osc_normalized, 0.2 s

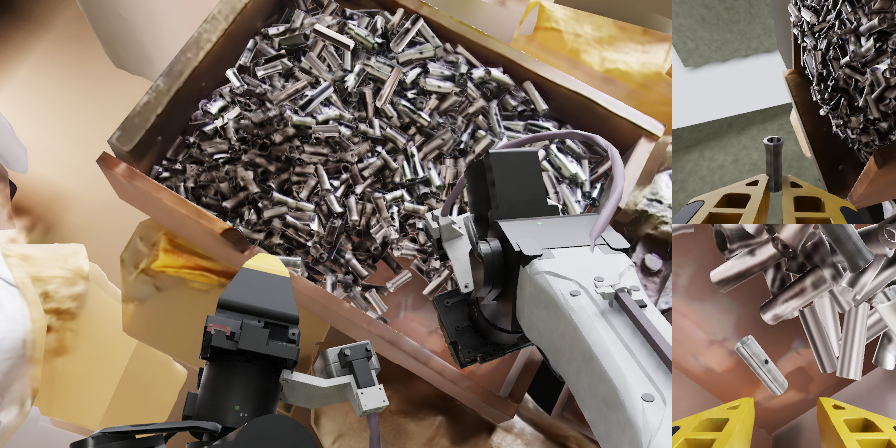R 308 -121 17, 6 -2 -100, 59 -81 5, 32. L 265 73 162, 97 13 -18, -20 16 -97, 5. Camera 108 -28 702, 36 10 -93, 27 -96 0

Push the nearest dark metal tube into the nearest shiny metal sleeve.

[-0.003, 0.012, 0.008, 0.055, -0.028, -0.517, 0.12, 0.000, 0.000, 0.000, 0.000, 0.000, 0.000, 1.00]
